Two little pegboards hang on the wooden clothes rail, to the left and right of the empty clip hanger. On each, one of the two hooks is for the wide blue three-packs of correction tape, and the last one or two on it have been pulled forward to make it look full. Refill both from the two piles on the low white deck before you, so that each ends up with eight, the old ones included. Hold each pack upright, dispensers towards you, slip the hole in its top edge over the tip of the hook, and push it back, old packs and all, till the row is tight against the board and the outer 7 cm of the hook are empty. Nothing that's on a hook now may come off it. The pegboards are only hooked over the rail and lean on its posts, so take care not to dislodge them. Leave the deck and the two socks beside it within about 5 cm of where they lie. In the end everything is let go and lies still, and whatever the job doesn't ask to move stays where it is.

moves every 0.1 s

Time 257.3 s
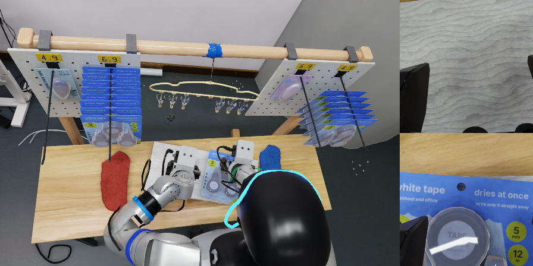C563 R568720328509581558599498487064e590688269 L527721323512577563599499483064e488682268

R487501500495498501500
R487501500494497501500
R488500500496497502500
R491499500498497501500
R491497500
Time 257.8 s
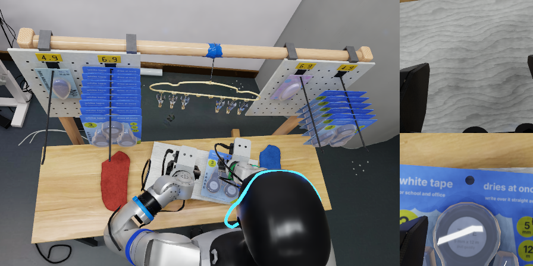C563 R567722328509585552599498486064e588688271 L527721323512577563599499483064e488682268

R492496501501497501500
R491496501502497501500
R491496501502497501500
R493496501
R495497501
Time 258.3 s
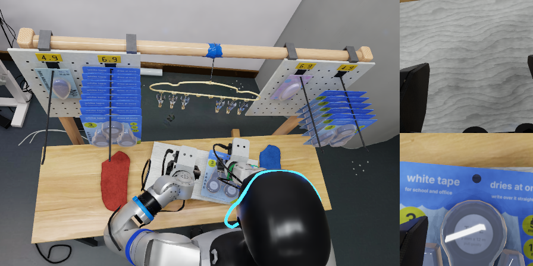C563 R566721328508585553599498488064e588688271 L527721323512577563599499483064e488682268

R498498501
hold
hold
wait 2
R499507500
R499513500
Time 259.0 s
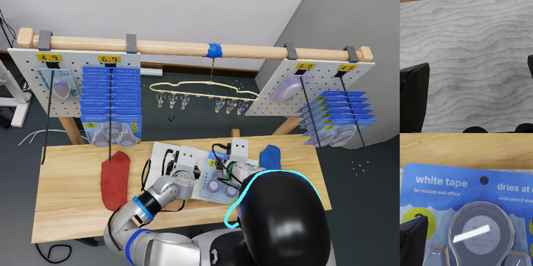C563 R564721329506584554599499489064e588688271 L527721323512577563599499483064e488682268

R500518499499499500500
R501520498
R503517498
R502514497
R502509497499501499495
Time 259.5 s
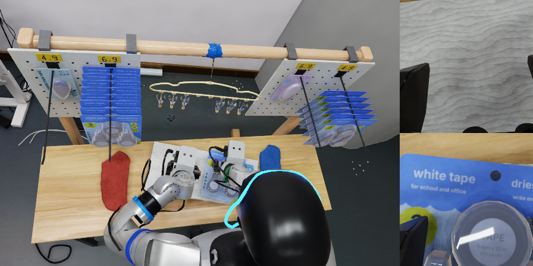C563 R563727329505584554600500491063e588688271 L527721323512577563599499483064e488682268

R503506497499501499495
R503504498
R502503497
R502503497
R502503498
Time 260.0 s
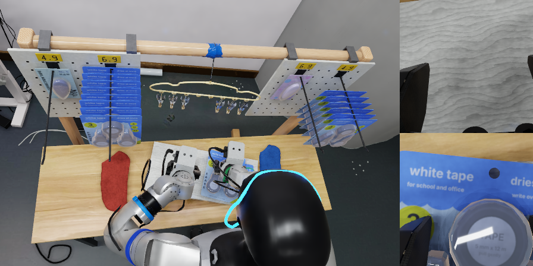C563 R564727328506584554600500490059e588688271 L527721323512577563599499483064e488682268

R502502498499500500469
R501502499499500500469
R501501499499500500482
R501501499500500499483
R501501499500500499483
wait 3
R500498499
R500495499501500500490
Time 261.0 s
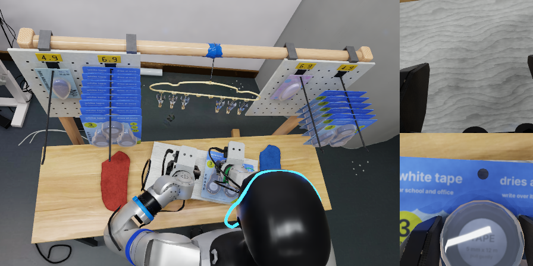C563 R564728328506584553600499490047e589688270 L527721323512577563599499483064e488682268

R500486500506500499490
R499477502512500498490
R498479504511500499490
R498486505507500499490
R498493504
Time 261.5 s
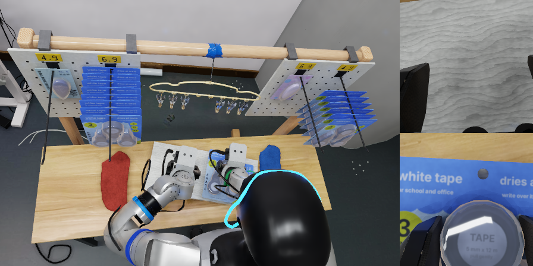C563 R564723327508579560599497490047e589689268 L527721323512577563599499483064e488682268

R499495503
R498495503
R498495503
R499497503
R499497503
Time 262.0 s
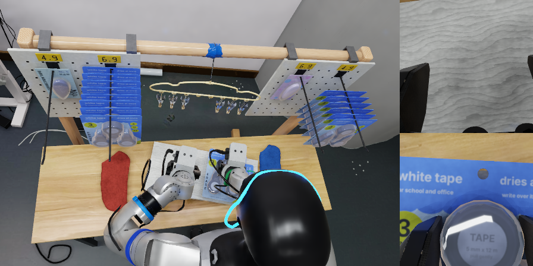C563 R564722328508579561599497490047e589689268 L527721323512577563599499483064e488682268

R499498502
hold
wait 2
R506491496504500501490
R513483492509500501490
R520475487514499501490
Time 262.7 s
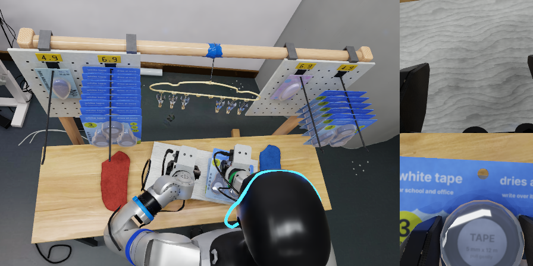C563 R568719326508575566599498490047e593688264 L527721323512577563599499483064e488682268

R522470487518497501490
R518473490516497500490
R517472491518498501490
R522472489518499501490
R521476490516499501490
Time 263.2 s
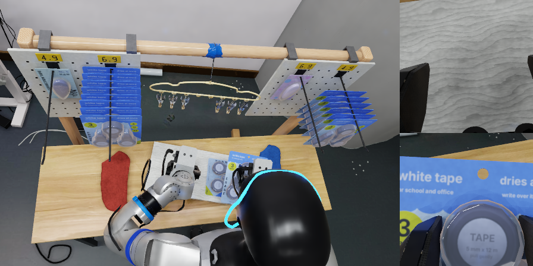C563 R577710321506559581600500493047e604685252 L527721323512577563599499483064e488682268

R522474494518499501490
R528474494520500501490
R526479494517500500490
R527475495519499499490 L509494499499504501500
R530474494520498498490 L519488497497507502500
